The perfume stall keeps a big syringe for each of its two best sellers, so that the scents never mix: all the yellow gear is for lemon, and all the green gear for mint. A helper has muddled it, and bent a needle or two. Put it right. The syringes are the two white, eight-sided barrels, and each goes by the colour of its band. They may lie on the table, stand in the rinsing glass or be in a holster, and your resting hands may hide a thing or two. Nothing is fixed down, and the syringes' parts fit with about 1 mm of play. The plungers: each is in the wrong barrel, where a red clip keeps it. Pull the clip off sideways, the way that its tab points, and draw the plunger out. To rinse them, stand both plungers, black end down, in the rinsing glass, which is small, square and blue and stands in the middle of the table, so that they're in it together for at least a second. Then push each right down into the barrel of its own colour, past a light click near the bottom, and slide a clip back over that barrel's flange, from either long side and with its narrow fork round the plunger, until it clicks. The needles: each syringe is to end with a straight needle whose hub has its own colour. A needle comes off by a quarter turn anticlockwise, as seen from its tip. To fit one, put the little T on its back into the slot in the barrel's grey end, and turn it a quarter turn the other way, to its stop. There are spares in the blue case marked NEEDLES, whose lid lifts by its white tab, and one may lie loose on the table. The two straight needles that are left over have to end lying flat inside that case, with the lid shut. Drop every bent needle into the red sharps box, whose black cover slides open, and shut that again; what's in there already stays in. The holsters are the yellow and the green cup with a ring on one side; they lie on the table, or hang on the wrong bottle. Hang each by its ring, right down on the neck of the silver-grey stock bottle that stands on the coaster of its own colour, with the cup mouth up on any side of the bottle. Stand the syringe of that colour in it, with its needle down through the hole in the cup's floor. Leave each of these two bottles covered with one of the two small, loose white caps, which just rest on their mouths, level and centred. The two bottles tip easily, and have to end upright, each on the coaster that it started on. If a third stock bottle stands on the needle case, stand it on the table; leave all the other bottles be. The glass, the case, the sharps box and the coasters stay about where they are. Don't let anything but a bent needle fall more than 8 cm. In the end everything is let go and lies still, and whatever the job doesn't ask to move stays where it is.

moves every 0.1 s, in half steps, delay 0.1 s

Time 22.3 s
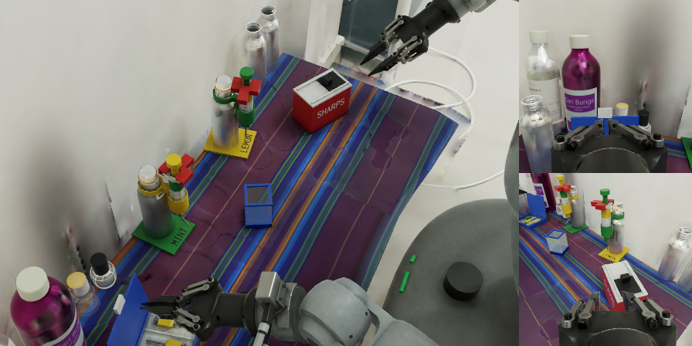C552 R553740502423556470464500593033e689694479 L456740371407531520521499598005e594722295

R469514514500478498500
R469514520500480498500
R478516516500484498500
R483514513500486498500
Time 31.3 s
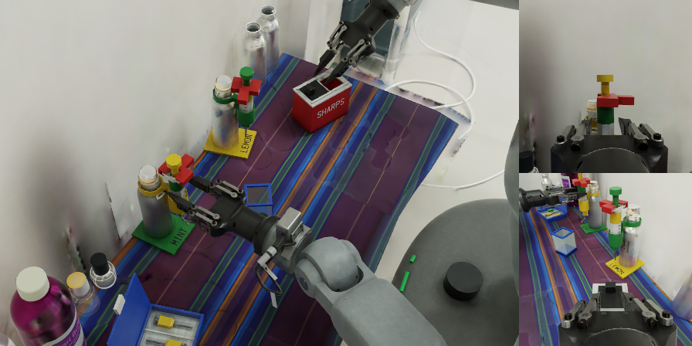C552 R531745500434557452441499581030e662695497 L464736427416499554554500584034e576728310

L500500500500500500471
L500498500500500500476
L500498500500500500476
L500498500500500500476
L500494500
L500490500
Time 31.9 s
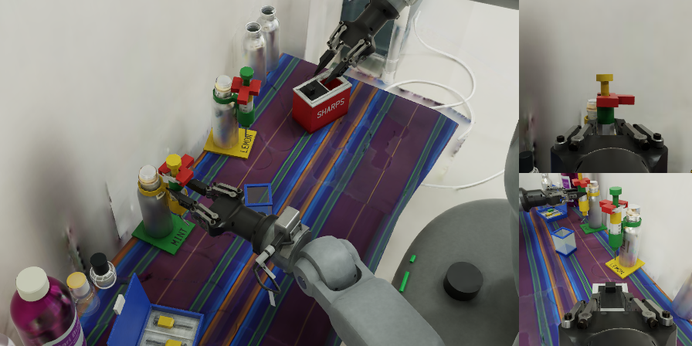C552 R531745500434557452441499581030e662695497 L464736428416500554554501584025e575727310

L500480500
L498470500
L500462498
L500460498504498503490
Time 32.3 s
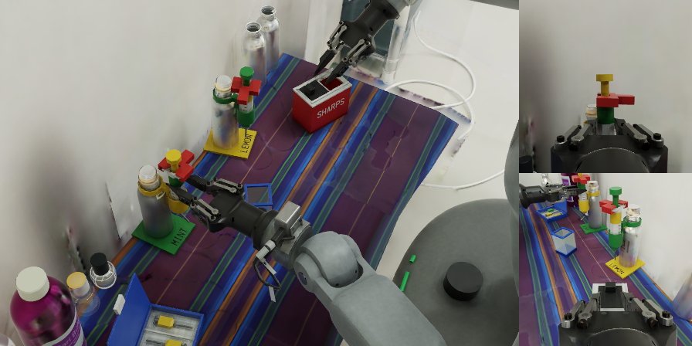C552 R531745500434557452441499581030e662695497 L464733428416500554554501584025e575727310

L503466496507500507490e489496492
L503474496508500510490e490496490
L503482496506500511490
L504484499507500514490
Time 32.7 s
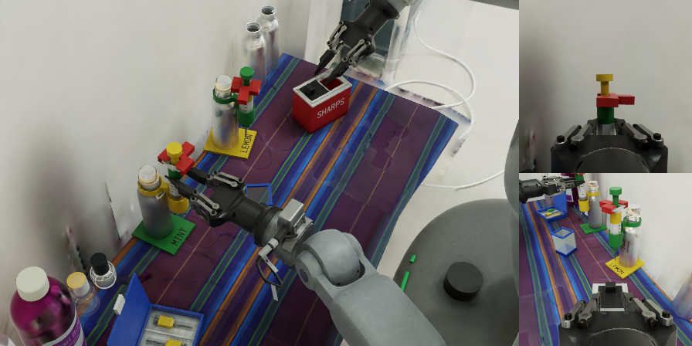C552 R531745500434557452441499581030e662695497 L464727427416494554554500584025e574727308

L505486497506500511490
L503488496505500507490
L502480498
L500476500
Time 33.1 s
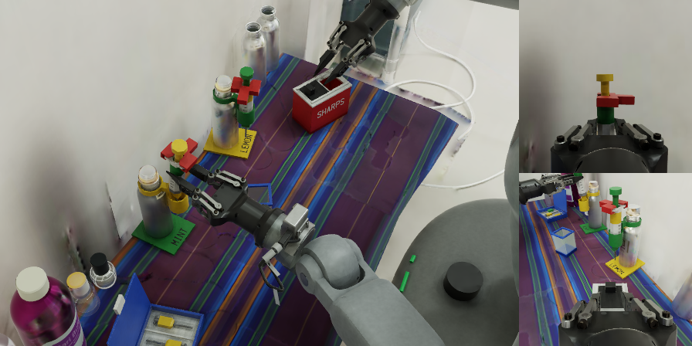C552 R531745500434557452441499581030e662695497 L465724427417486553554500584025e574727308

L500460500
L498448498
L500438498
L500432498
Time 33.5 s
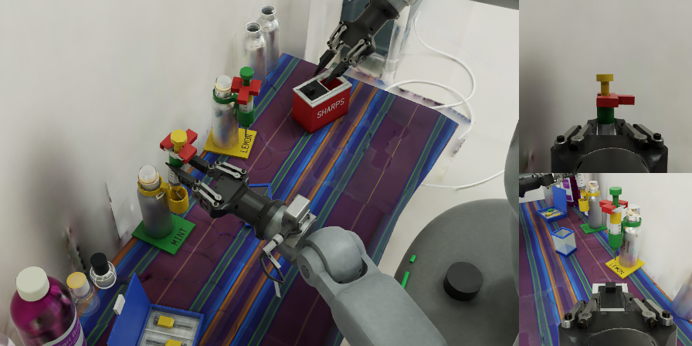C552 R531745500434557452441499581030e662695497 L465718427417487553554500584025e573726307

L500436500
L498442500
L498466500
L498482498
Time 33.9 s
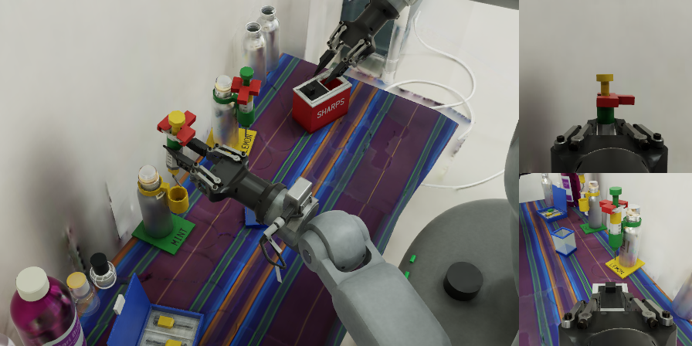C552 R531745500434557452441499581030e662695497 L466708427417486553554500584025e572726307

L498496498
L498496498
L498496498
L498496498
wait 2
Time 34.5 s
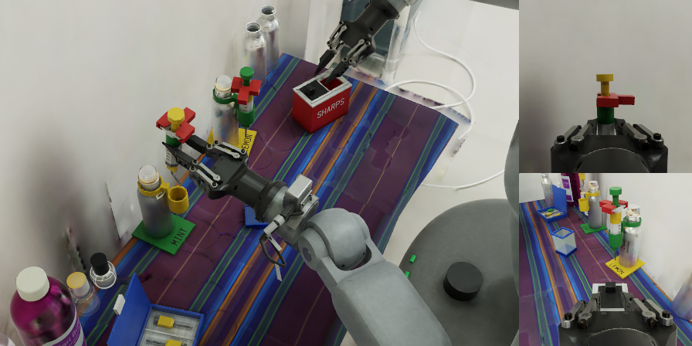C552 R531745500434557452441499581030e662695497 L465706427417486553554500584025e572726306

hold
R499494485 L513508498496502501490
R498490471498500502500 L525514499491504502490
R497482446495498503500 L545526499487508503490
R497480432495498503500 L559530500487510505490
R495480432495498503500 L557532501487510503490
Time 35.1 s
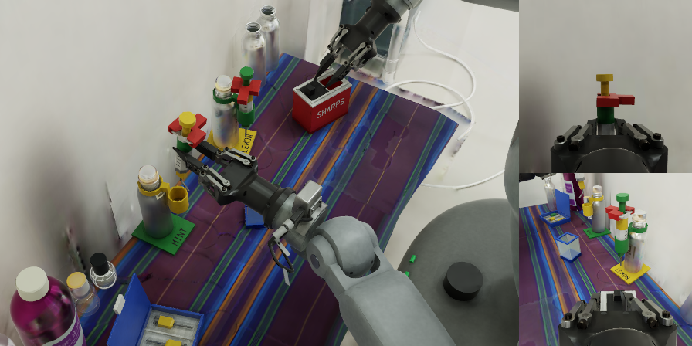C552 R531743493433556451441500581030e664695496 L471710426419487557556507582025e573724302

R496480430495498503500 L557530501487510503490
R494476427495498505500 L559532500485510505490
R496474422495496505500 L565538501483510505490e527486467
R496484450 L541522500489506502490e522494482
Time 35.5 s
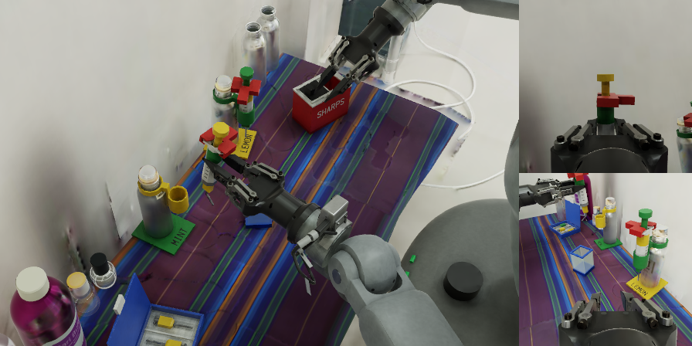C552 R530739480433553448440501580030e667696493 L482716425423491563561517577025e576721294

R496484450497498504500 L541522500489506502490
R496482438495498503500 L553526499487510505490
R496476422493496503500 L566538499483512505490
R498486451 L541522500489508502490
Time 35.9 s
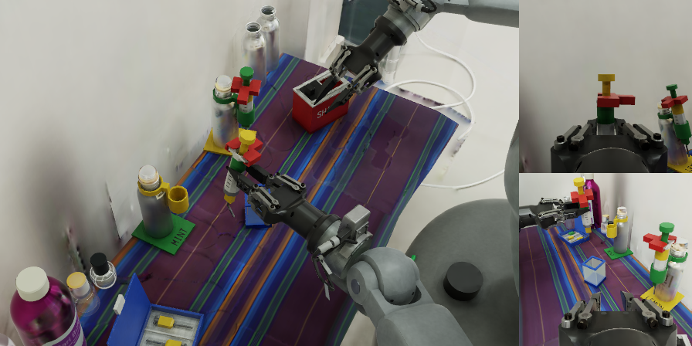C552 R529735469432550446439502579030e668698491 L492722425427495568565526572025e579719289

R498486449497498504500 L541520500491506502490
R497484436495500503500 L553528499487508503490
R496476420495498503500 L566540499483510503490
R499484447 L541522500491508502490e517492487
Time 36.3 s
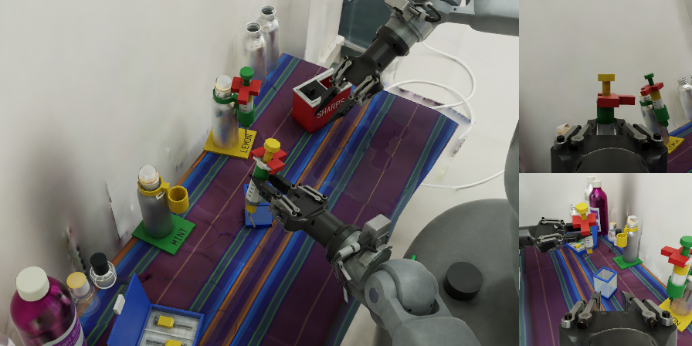C552 R528732459432548445438503579030e669700489 L501727425430500572567534566025e581716285

R499486447495496503500 L533516500493506503490e516494491
R497486442 L533518499491504504490
R499484434495498503500 L537522499489506502490
R499484447 L531518500492506500490
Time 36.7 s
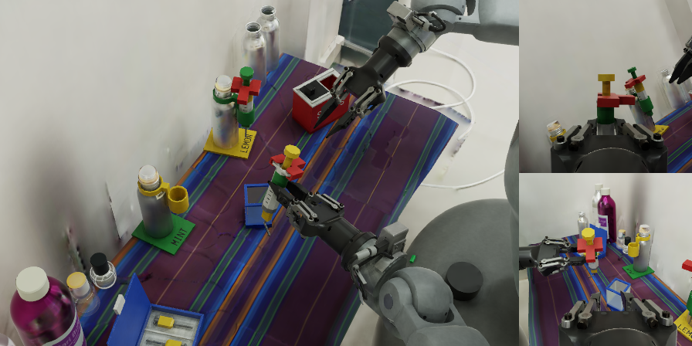C552 R528729448432545443437504578030e669702487 L508731424433503574569539561025e583714282

R499490457496498501500e499498504 L516508499
R499492465e498492510 L510502502
R502496472 L504500503
R501496476 L504500503
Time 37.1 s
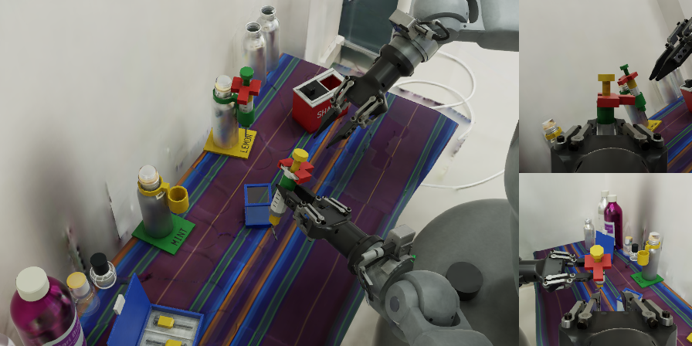C552 R527727441432543441437505577030e669703486 L511732424434505575570541558025e583713281

R500494480498498502500 L504502501
R499496484e500490510
R499498485e501486515
R503500486
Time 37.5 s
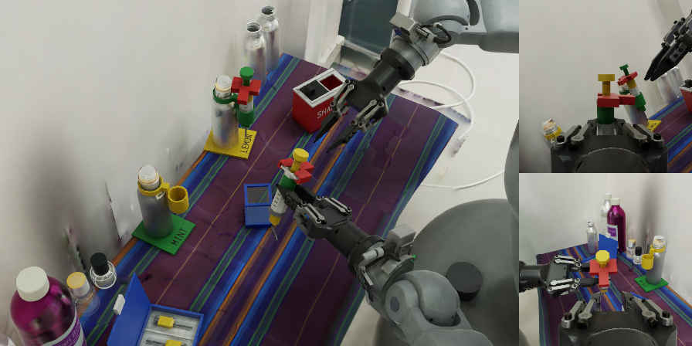C552 R527725438431542441436505577030e668703487 L511733424434505575570541558025e583713281

R503498484
R501498486
R500500492
R499500494e500490508
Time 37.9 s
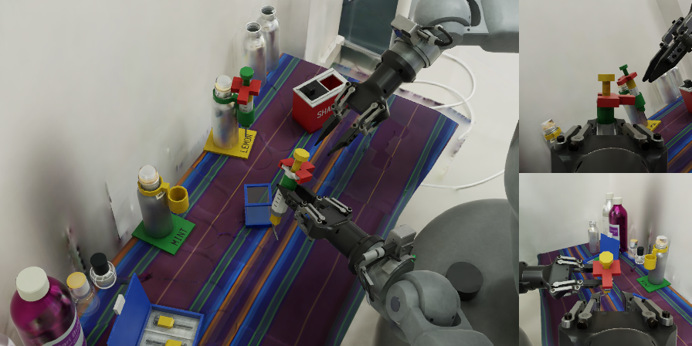C552 R527725436432543441436505577030e668701488 L511733424435505576570541558025e583713281

Re502490509
R502502498
hold
hold
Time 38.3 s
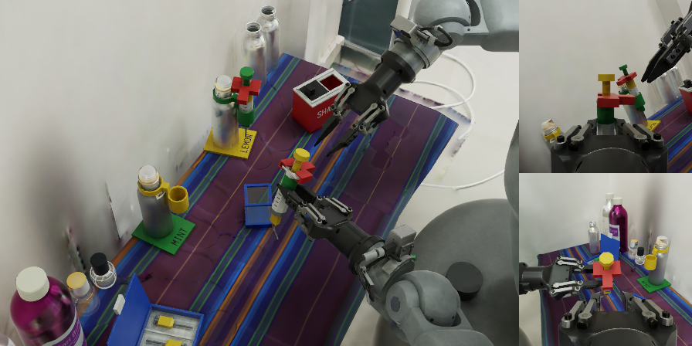C552 R527725436432543441436505577030e668701489 L511733424435505576570541558025e583713281

hold
R495502493500500502500
R492504488499500504500
R484508478501500504500
R478512475501500504500e480512500
R475514471e475512501
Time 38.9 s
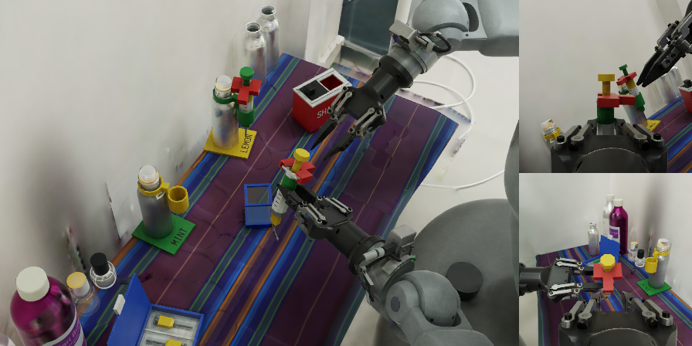C552 R525726433431541441436502577030e666702488 L511733424435505576570541558025e583713281

R477518473
R480514478
R485510483
R491506492500500502470
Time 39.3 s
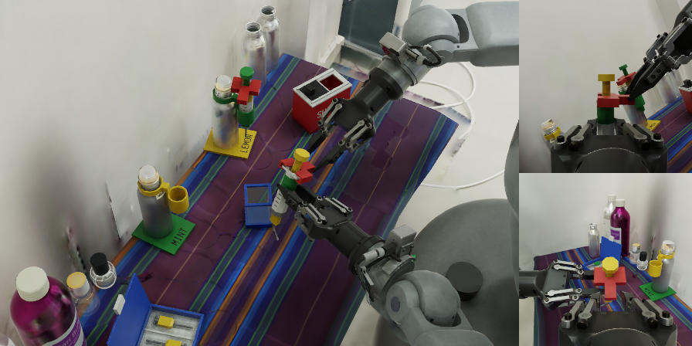C552 R521728429431540441436502577030e662705488 L511733424435505576570541558025e583713281

R496504497500500502470
R498504500500500500480
R500504498500500498484
R500504500500500498484
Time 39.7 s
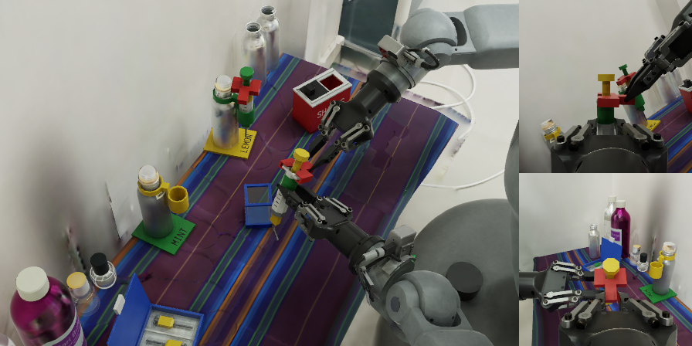C552 R520728428430540440436502576017e661706487 L511733424435505576570541558025e583713281

R500504500500500500484
R502506500
R505508503
R516514511e517478516
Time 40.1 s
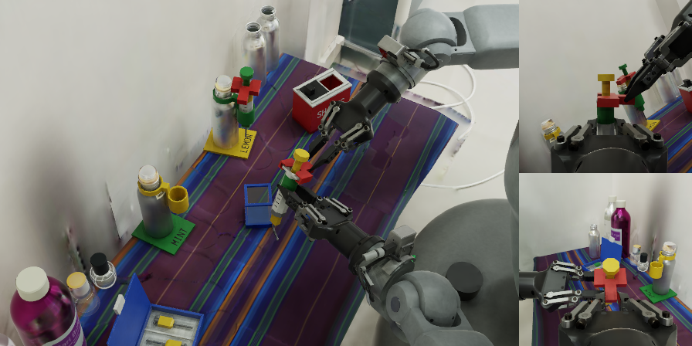C552 R520728428430540440435501576017e662705488 L511733424435505576570541558025e583713281

R523518519e525468519
R533532529503500496490 L495498497
R536540532503498495490 L493498496
R533554529510494490490 L500500502
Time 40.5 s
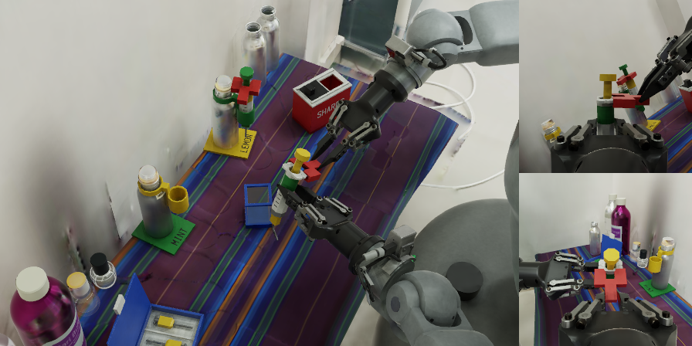C552 R525732432431540440435501576018e665700490 L511733424435505576570541558025e583713280

R527560526515492487490
R523570519518488483490
R520576514520486482490
R511554508515490487490
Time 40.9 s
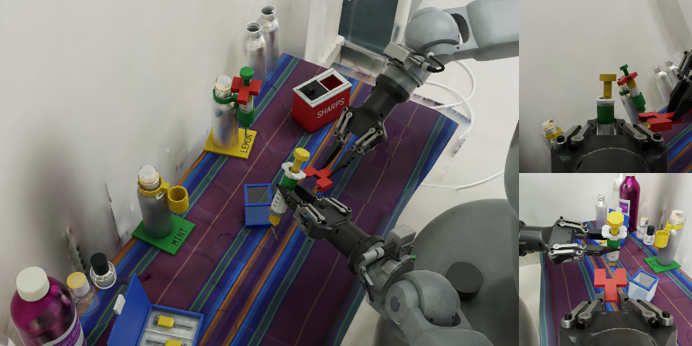C552 R530744436439552440430500571018e665697494 L511732424435505575570541558025e583713281

R511554504515490485490
R515568507520488482490
R510550502513492486490
R510548500511494488490
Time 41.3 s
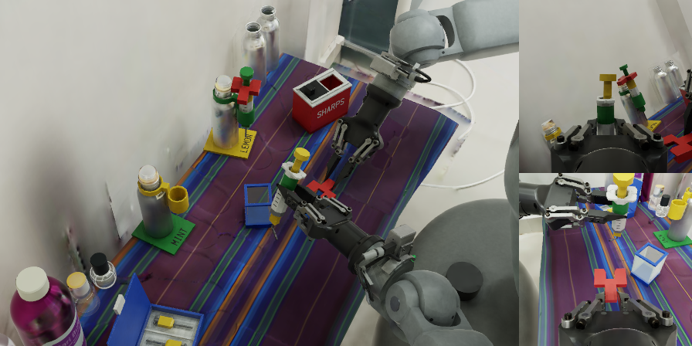C552 R532755438450566444425499566018e658697496 L511732424435505576570541558025e583713281

R510554502515492489490
R508552500513494488490
R507542497506496491490
R505534497503496495490
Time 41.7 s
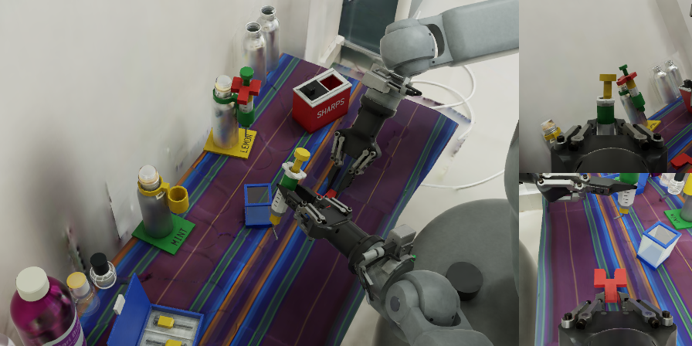C552 R534764439458574448422499562018e654698497 L511733424435505576570541558025e583713281

R502530498503498496490
R500524498502498498490
R500520498502500498490
R500512498
